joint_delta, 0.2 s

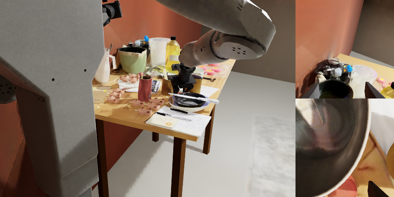R joints -50 -43 82 87 -50 -47 11, 579 -102 23, 20 31 -93, 83 -56 -1, 45. L joints -12 4 -17 -132 5 17 -47, 494 223 392, 87 49 8, 46 -86 20, 48. Camera -379 -664 475, 72 57 -40, 62 -78 1

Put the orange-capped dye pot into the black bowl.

R481501528499477509487494 L500500500500500500500501
